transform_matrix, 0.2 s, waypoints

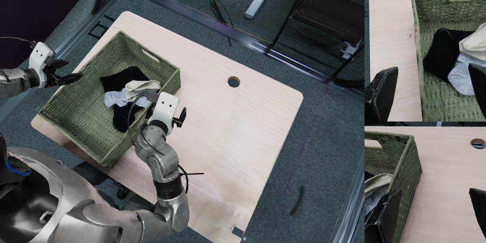R 334 -94 158, 84 16 -52, 13 -99 -9, 65. L 286 229 159, 79 -21 -58, -23 -97 4, 65. Camera 123 -249 762, 28 16 -94, 49 -87 0
right matrix: 0.532 0.128 0.837 0.334 -0.008 -0.988 0.156 -0.094 0.847 -0.090 -0.524 0.158; gripper: 0.065
left matrix: 0.571 -0.229 0.788 0.286 -0.101 -0.973 -0.209 0.229 0.814 0.040 -0.579 0.159; gripper: 0.065

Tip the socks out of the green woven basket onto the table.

right matrix: 0.525 0.016 0.851 0.355 -0.030 -0.999 0.037 -0.063 0.851 -0.045 -0.524 0.152; gripper: 0.064
left matrix: 0.598 -0.173 0.783 0.312 -0.084 -0.985 -0.153 0.233 0.797 0.025 -0.603 0.153; gripper: 0.064
